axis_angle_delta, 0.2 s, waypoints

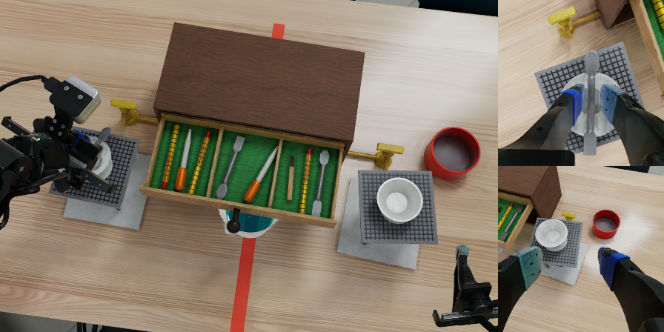R 224 -270 252, 83 23 -51, 26 -97 0, 47. L 307 223 140, 47 -20 -86, -40 -92 -1, 14. Camera 66 -31 899, 31 5 -95, 16 -99 0

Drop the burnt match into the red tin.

right position: 0.0 0.0 0.0; rotation: 0.88 0.47 0.11 0.3; gripper: 4.8
left position: -0.1 0.0 2.2; rotation: 0.48 0.80 0.37 0.9; gripper: 1.3
